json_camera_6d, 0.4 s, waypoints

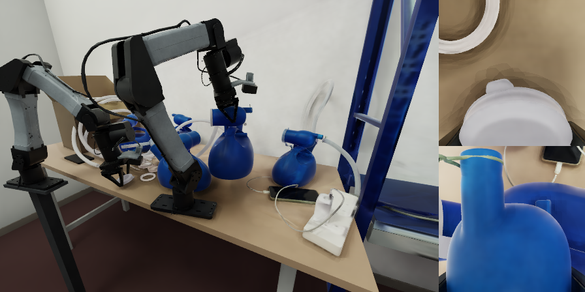R 41 -104 603, 32 82 47, 5 48 -88, 65. L -369 126 693, 19 91 38, 13 36 -92, 62. Camera 369, 0 -94 -33
{"right": {"position": [0.041, -0.104, 0.603], "rotation": [0.945, -0.305, -0.114, 0.049, 0.480, -0.876], "gripper": 0.065}, "left": {"position": [-0.369, 0.126, 0.693], "rotation": [0.972, -0.228, 0.053, 0.134, 0.357, -0.925], "gripper": 0.062}}

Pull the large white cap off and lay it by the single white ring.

{"right": {"position": [0.041, -0.103, 0.603], "rotation": [0.946, -0.305, -0.113, 0.053, 0.486, -0.872], "gripper": 0.025}, "left": {"position": [-0.367, 0.125, 0.693], "rotation": [0.971, -0.236, 0.046, 0.131, 0.356, -0.925], "gripper": 0.077}}
